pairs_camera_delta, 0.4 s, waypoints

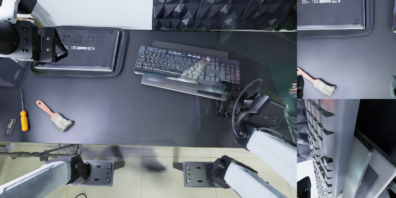R 290 -26 562, -7 -58 81, 3 82 58, 83. L -254 -115 340, 3 -9 100, 100 6 -3, 98. Camera 571, 0 -39 -92

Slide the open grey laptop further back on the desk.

R: position x=+6 y=-13 z=+1 rotation rx=+1.0 ry=+0.1 rz=-0.1 grip=-1 | L: position x=+40 y=+2 z=+31 rotation rx=+7.6 ry=-4.1 rz=+16.1 grip=-6
